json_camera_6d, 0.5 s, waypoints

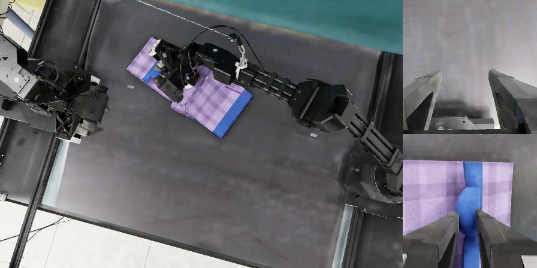R -121 -186 1065, -63 5 77, -66 -56 -50, 11. L -239 -37 894, 41 25 88, -26 95 -15, 43. Camera 1061, 0 -16 -99
{"right": {"position": [-0.121, -0.186, 1.065], "rotation": [-0.403, 0.828, -0.390, -0.661, -0.558, -0.503], "gripper": 0.011}, "left": {"position": [-0.239, -0.037, 0.894], "rotation": [0.874, 0.173, -0.455, -0.264, 0.954, -0.145], "gripper": 0.043}}

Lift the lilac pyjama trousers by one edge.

{"right": {"position": [-0.124, -0.192, 1.054], "rotation": [-0.405, 0.824, -0.396, -0.640, -0.564, -0.521], "gripper": 0.000}, "left": {"position": [-0.239, -0.037, 0.894], "rotation": [0.874, 0.173, -0.454, -0.264, 0.954, -0.145], "gripper": 0.043}}
